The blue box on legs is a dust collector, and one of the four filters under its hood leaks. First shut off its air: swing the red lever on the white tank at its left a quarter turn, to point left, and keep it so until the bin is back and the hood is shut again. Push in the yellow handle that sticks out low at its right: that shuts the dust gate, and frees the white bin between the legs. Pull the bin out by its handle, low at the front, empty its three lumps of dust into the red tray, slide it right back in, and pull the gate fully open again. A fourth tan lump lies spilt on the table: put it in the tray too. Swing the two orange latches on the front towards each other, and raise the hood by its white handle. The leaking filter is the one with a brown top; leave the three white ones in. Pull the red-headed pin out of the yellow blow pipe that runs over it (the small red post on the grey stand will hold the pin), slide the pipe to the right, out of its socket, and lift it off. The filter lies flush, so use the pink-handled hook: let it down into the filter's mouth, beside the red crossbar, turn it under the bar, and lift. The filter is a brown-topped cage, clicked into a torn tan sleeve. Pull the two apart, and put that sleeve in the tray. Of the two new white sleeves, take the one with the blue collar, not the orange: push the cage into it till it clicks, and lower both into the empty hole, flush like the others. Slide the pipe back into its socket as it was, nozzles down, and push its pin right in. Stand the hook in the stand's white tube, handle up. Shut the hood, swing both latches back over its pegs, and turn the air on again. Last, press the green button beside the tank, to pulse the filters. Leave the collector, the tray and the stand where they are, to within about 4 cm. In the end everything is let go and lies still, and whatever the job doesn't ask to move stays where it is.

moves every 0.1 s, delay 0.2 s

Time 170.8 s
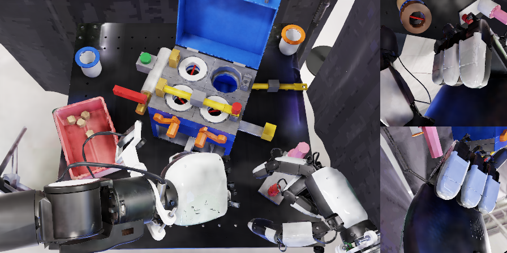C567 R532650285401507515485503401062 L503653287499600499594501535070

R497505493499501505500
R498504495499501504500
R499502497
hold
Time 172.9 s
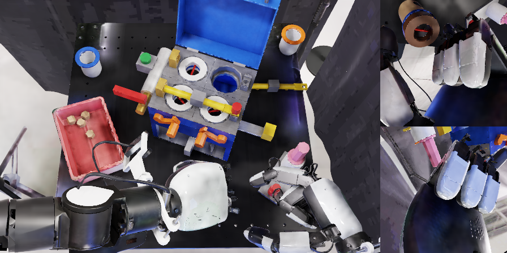C567 R531652282401500517483500401063 L504663287500600500594500535070

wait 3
L499500499500500499460
L497500498500500499460
L497500499501500500460
L497500500501500500460
L498500500501500500460
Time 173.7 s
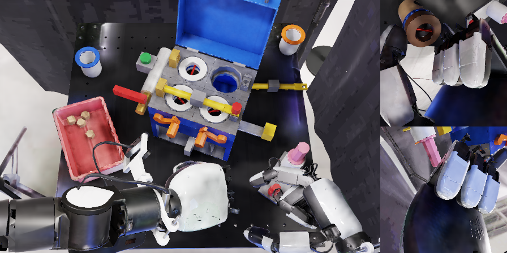C567 R531652282401500517483500401063 L504663287501600500594499534048

L498500500500500501460
L499487501
L499474502
L497464501499497499490
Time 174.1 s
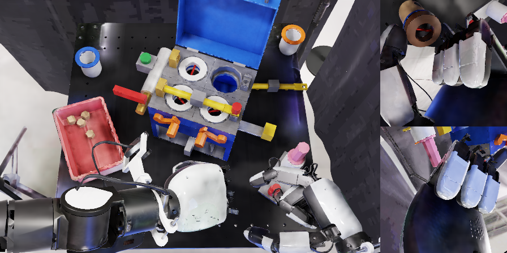C567 R531652282401500517483500401063 L504663287500600501594500533048

L496460500499498498490
L496472499
R486500502 L494472499498498498490
R472499505 L491467500
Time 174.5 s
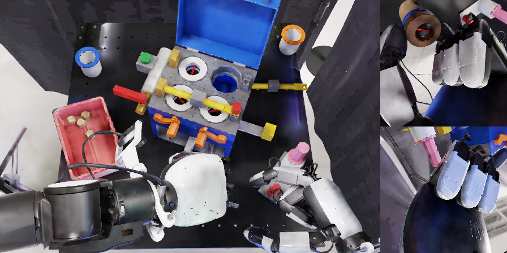C567 R531652282401500517483500401063 L502651287499600501594501534048

R472498503 L493470501
R469498501 L497484501
R466501504 L498496500
R463499503 L500498500
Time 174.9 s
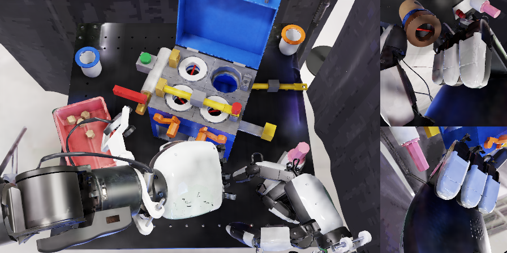C567 R523651284401501517483502402063 L500642287500600500594500535048

R466499501498499502500 L501498500
R478499500 L501498500
R482499501 L501498500
R484500502 L501498500
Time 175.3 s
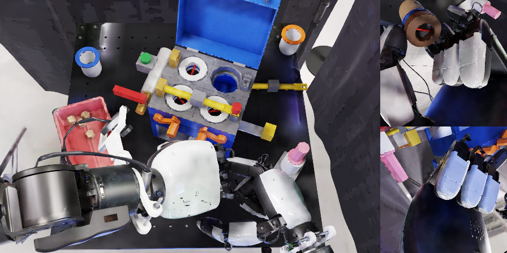C567 R512652286401501517483501401063 L499642287499600499594501535048

R484500502 L501498501
R490500500
R492501500
R492501501
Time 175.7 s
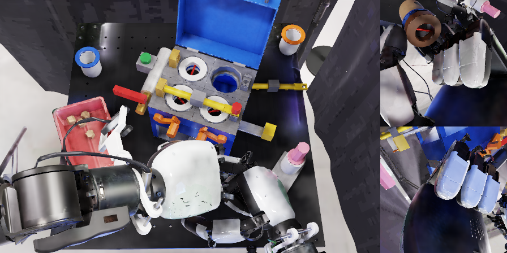C567 R506651287401500517483500401063 L500641287500600499594501535048

R491500501
R491500501
R492500501
R492500501
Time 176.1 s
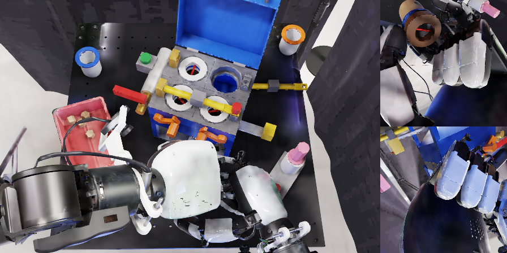C567 R503651287401500517483500401063 L500641287500600500594500535048

R494501500
R497501500
hold
hold
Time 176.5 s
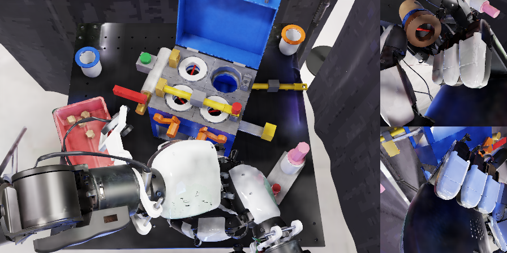C567 R501651288401500517483500401063 L500641287500600500594500535048

hold
R500500500500500500460
R500500500500500500460
R500500500500500500460
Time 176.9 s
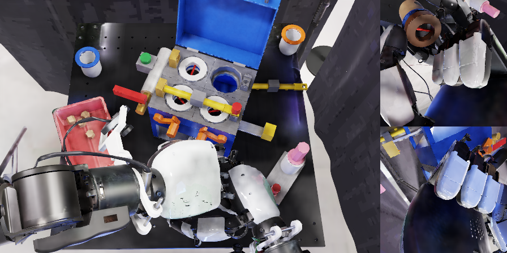C567 R501652288401500517483500401059 L500641287500600500594500535048

R500500500500500500464
R500500500500500500466
R500500500500500500466
R500500500500500500466
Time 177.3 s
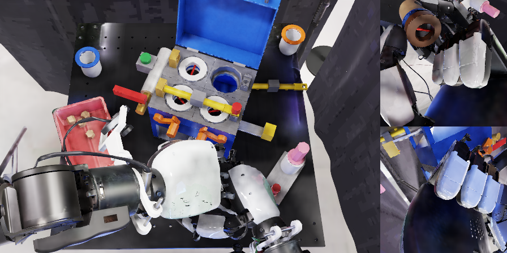C567 R501652288401500517483500401038 L500641287500600500594500535048

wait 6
L499497500
L499493500
L500491500
L500490500
L500484500
